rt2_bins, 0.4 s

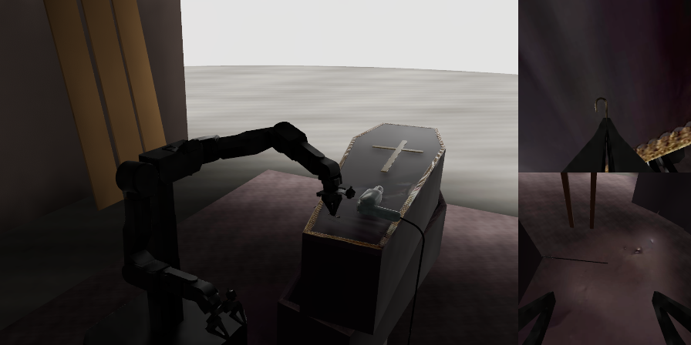R 603 -258 -270, 85 -7 -52, 0 -99 13, 99. L 740 199 29, 17 -4 -98, -26 -97 0, 0. Base. Camera 1369 -1290 774, -51 79 -34, 84 54 0

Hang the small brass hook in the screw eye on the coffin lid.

0 128 128 128 128 128 128 3 116 140 151 120 99 137 255 128 128 128
